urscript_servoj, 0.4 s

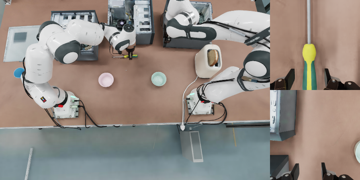R joints 41 -11 -3 -136 -1 125 127, 374 -239 240, -1 -1 -100, -100 -2 1, 44. L joints -52 36 -4 -108 3 144 -147, 370 13 19, 0 0 -100, 100 2 0, 57. Camera -237 2 1144, 26 -2 -97, -3 -100 1
servoj([0.7094, -0.1836, -0.0556, -2.3685, -0.0122, 2.1824, 2.2201]) # right
rq_move(129) # right
servoj([-0.9002, 0.6238, -0.0654, -1.8868, 0.0510, 2.5088, -2.5734]) # left
rq_move(92) # left

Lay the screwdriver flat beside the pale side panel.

servoj([0.7097, -0.1792, -0.0550, -2.3612, -0.0127, 2.1811, 2.2254]) # right
servoj([-0.9010, 0.6218, -0.0656, -1.8919, 0.0499, 2.5123, -2.5723]) # left
rq_move(95) # left
